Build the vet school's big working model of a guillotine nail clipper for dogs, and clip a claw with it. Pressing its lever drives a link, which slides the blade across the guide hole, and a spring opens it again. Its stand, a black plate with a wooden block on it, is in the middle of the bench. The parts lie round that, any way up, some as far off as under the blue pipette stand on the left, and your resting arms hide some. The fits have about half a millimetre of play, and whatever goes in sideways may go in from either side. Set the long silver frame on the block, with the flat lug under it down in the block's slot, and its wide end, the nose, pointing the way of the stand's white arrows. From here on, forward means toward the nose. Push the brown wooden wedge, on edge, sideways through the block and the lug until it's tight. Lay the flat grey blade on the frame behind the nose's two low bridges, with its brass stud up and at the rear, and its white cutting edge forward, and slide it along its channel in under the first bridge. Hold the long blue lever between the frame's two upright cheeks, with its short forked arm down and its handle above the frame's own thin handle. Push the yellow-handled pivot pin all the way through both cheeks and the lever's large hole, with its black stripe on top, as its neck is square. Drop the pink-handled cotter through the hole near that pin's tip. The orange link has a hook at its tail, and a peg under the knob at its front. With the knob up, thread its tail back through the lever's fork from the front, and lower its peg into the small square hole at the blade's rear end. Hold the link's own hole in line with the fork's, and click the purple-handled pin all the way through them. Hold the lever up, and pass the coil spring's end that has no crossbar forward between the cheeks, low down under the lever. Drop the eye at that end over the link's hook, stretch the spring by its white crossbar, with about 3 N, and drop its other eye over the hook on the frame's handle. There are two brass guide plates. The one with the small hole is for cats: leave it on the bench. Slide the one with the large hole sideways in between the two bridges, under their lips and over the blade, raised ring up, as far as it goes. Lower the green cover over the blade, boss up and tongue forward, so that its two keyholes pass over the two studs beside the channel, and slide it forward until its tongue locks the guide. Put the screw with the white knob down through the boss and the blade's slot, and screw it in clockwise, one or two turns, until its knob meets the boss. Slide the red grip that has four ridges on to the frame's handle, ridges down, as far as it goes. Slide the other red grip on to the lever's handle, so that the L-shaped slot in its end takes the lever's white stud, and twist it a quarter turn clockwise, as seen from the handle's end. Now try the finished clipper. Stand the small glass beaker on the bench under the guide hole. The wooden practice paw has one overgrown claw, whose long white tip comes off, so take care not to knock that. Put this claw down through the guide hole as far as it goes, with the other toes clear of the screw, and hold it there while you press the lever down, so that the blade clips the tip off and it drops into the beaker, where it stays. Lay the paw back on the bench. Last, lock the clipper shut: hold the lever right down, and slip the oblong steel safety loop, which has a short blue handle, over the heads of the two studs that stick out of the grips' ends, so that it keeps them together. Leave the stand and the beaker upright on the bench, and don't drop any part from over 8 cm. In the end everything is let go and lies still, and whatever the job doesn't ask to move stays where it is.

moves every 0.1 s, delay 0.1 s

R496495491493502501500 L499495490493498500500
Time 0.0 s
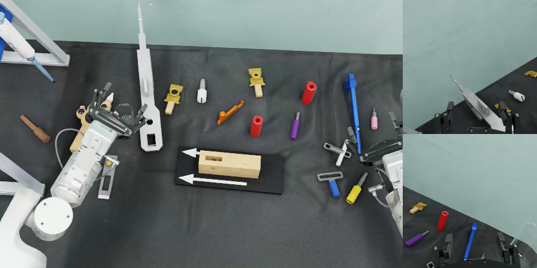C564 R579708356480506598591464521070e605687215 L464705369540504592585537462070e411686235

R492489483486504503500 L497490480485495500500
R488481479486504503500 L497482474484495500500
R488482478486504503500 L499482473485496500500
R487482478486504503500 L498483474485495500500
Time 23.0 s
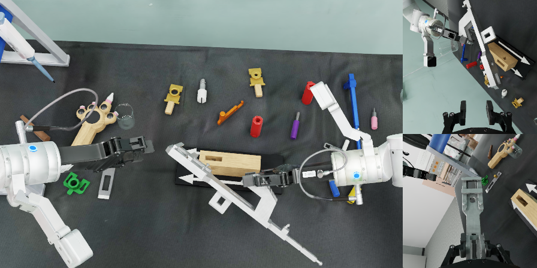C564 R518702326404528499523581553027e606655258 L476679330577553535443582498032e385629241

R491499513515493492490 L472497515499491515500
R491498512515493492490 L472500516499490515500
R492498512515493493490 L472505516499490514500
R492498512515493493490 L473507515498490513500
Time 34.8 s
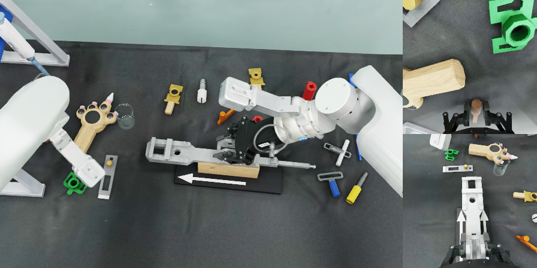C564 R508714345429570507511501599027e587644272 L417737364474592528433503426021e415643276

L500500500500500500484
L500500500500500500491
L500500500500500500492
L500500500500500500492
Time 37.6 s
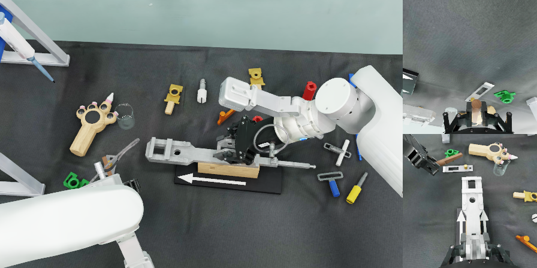C564 R508714345429570507511501599027e587644272 L461724328488590541407504464014e405630270

L532503482501512501490
L531504482501512500490
L532505485501512500490
L535505489501512501490e523495516
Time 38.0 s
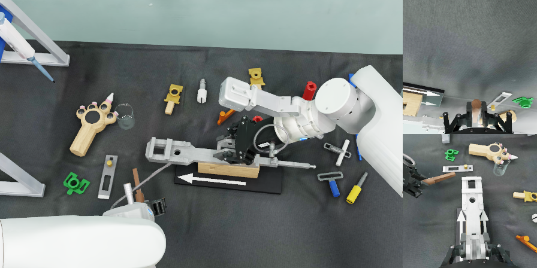C564 R508714345429570507511501599027e587644272 L474725321494589545402503480014e410630274

L535504491501511501490e526494518
L535503498502511501490
L534504503502510501490
L530504503502509501490
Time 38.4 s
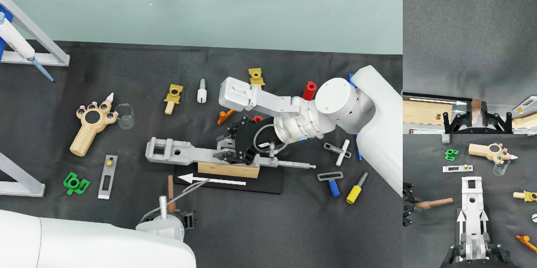C564 R508714345429570507511501599027e587644272 L488727318500588547400502496014e419629280

L522502502501506500490
L518502503501505500490e517496507
L516502505501504500490e517495507
L513501506501504501490
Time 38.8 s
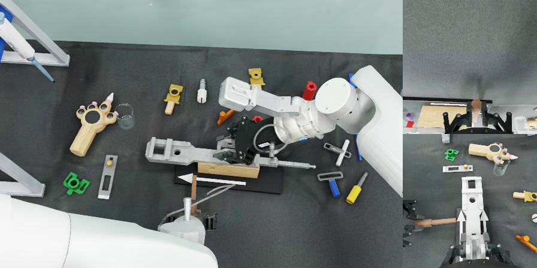C564 R508714345429570507511501599027e587644272 L497728319504588548400501505014e427630283

L511501505
L509501504500502500490
L508501503
L508501503501502500490
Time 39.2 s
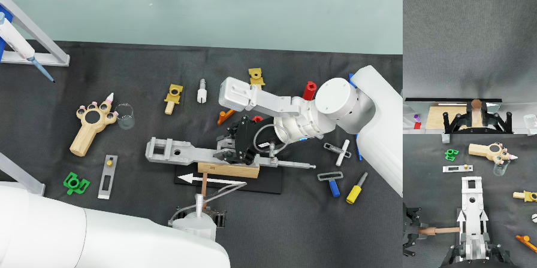C564 R508714345429570507511501599027e587644272 L501729321504587549400500509014e431629285

L509501502
L508501502500502500490
L505500501
L503500501e503495501
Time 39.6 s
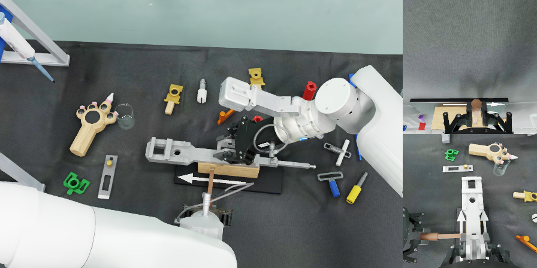C564 R508714345429570507511501599027e587644272 L503729322505587549401499512014e433630286

L502500500e503495501
L500498501
hold
hold
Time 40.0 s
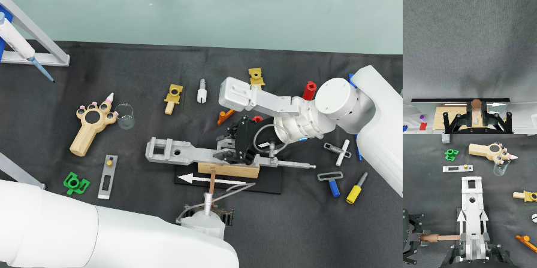C564 R508714345429570507511501599027e587644272 L504729322506587549401500512014e434629286

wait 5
L498500500498500501490
L496500499496499503490
L498498501498499502490
L501498502
hold
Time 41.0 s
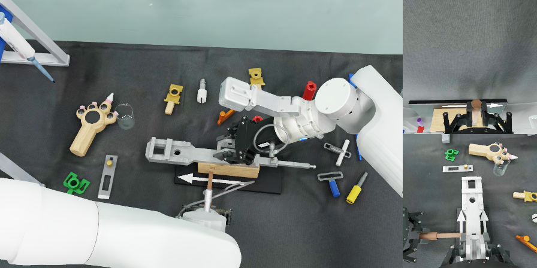C564 R508714345429570507511501599027e587644272 L503729322503589546401498511014e434628286

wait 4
L500500501501500501490
L501500503
L501500503
L500500503
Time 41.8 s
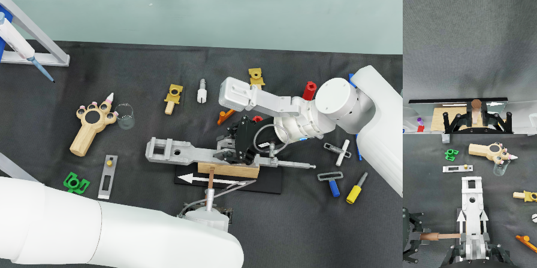C564 R508714345429570507511501599027e587644272 L503729323502588547401497511014e435628286

hold
L501500502
Le505495501
L501500502e506494501
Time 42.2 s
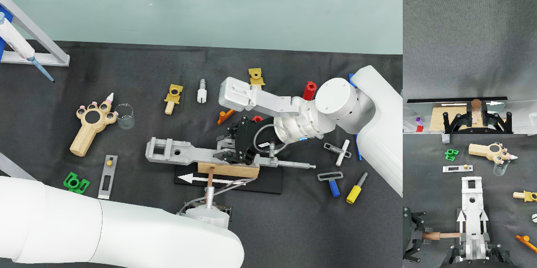C564 R508714345429570507511501599027e587644272 L503729323502588547401497511014e435628286

L499500503
L499500502
L500501502
L500501502
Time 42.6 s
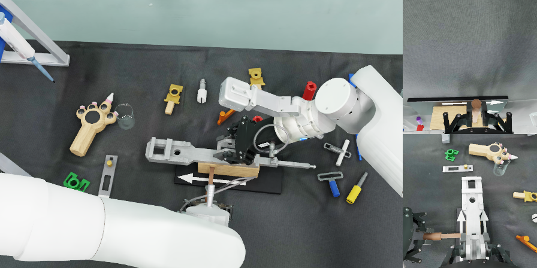C564 R508714345429570507511501599027e587644272 L503729324502588547401497511014e436626286

L500500502
hold
L500500503
L500500504
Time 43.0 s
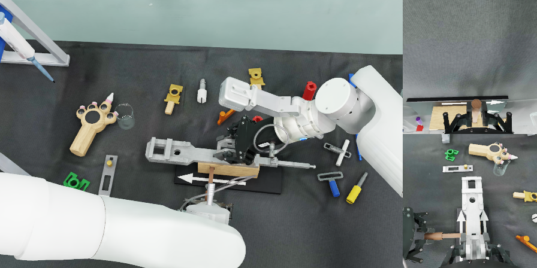C564 R508714345429570507511501599027e587644272 L503729325502589547401497511014e437626286

L501500505
L501500506
L501500507
L501500507
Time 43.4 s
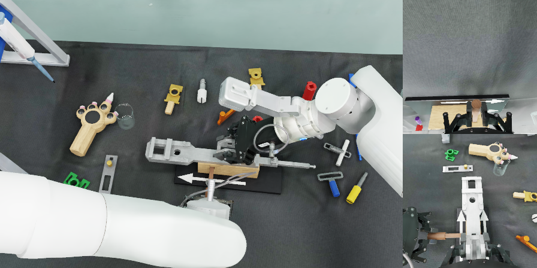C564 R508714345429570507511501599027e587644272 L503729327502588547401497511014e437626286

L501500507
L501500507
L501500507
L501500507
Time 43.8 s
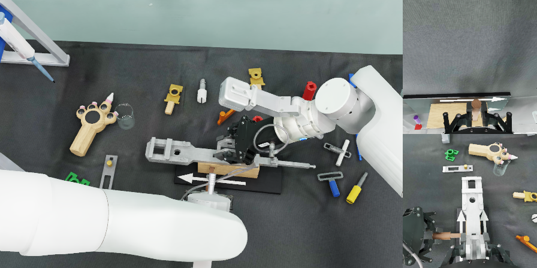C564 R508714345429570507511501599027e587644272 L504729329502588547401497511014e438626287

L501500507
L501499507
L501499507
L501499507
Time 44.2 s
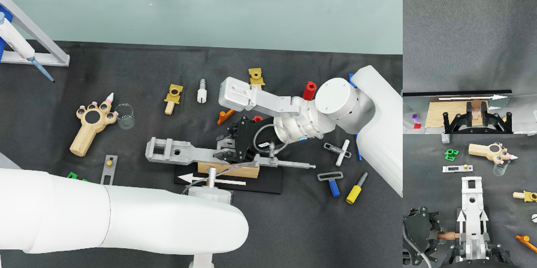C564 R508714345429570507511501599027e587644272 L504729331502589546401497511014e438627287

L501499507
L501499506
L501499505
L501499505
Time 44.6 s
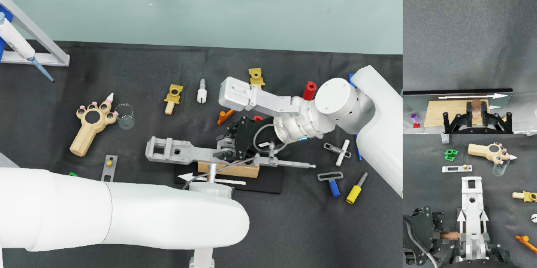C564 R508714346429570507511501599027e587644272 L504729333502589546401496511014e439627287

L501499505
L501499505
L501499505
L501499505
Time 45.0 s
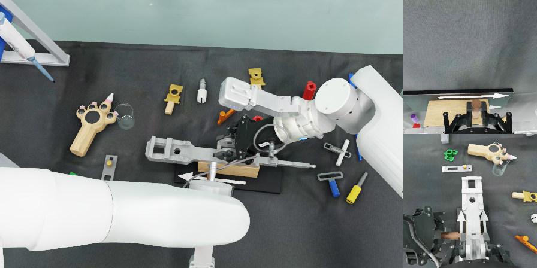C564 R508714346429570508512501599027e587644272 L504729333502589546401496511014e439627287

L501499505
L501498506
L501498506
L500500500500500500490
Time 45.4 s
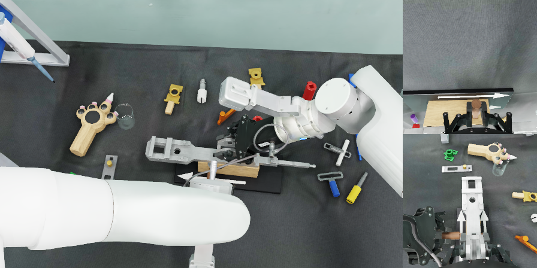C564 R508714346429570508512501599027e587644272 L504729334502589546401496511014e439627287

hold
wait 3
L500499500501500501490
hold
hold
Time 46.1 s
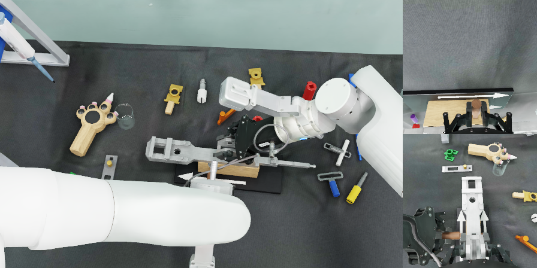C564 R508714346429570507511501599027e587644272 L504729334502589546401496511014e439627287

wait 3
L500499502
L500499502
L500499503
L500499504
L500499504
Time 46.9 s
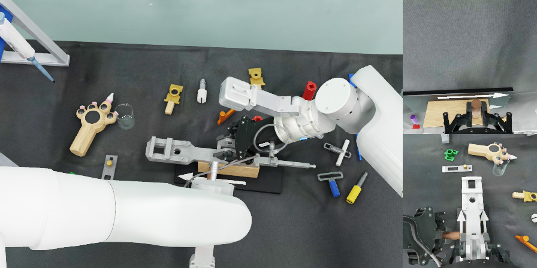C564 R508714346429570507511501599027e587644272 L504729334501589546401495512014e440627287

L500500500
hold
hold
hold
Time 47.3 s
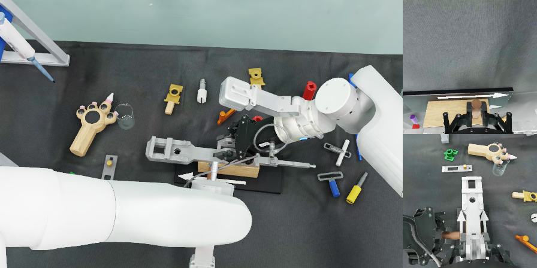C564 R508714346429570507511501599027e587644272 L504729334501589546401495511014e440627287

hold
L500499500
L499499499
hold
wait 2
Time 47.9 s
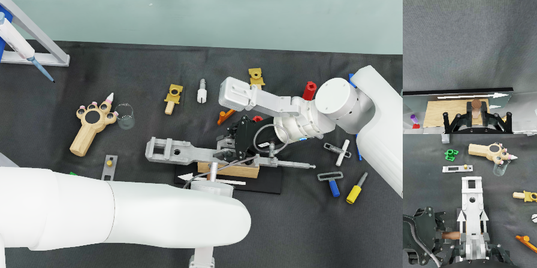C564 R508714346429570507511501599027e587644272 L504729333501589546401495512014e439627287

hold
L500499501
L500499502
L500499503
L500499504
L500499504
L500500500
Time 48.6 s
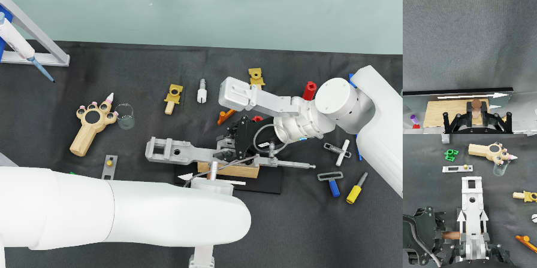C564 R508714346429570507511501599027e587644272 L504729334501589546401495512014e439627287

hold
hold
hold
hold
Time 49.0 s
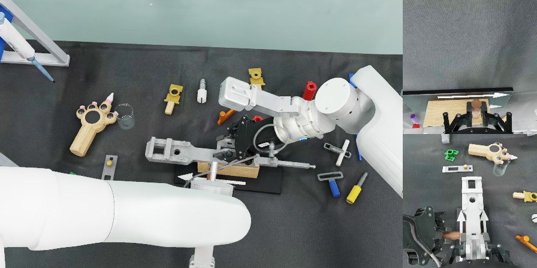C564 R508714346429570507511501599027e587644272 L504729334501589546401496511014e439627287

hold
L500499499
L500499499
L500500500
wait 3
L501500501
L501500502
L501500503
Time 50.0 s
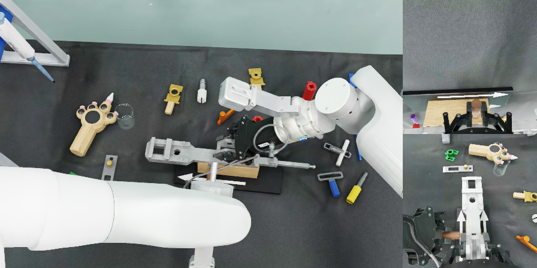C564 R508714345429570507511501599027e587644272 L504729333501589546401495512014e439627287

L501500503
L501500503
L500500500
hold
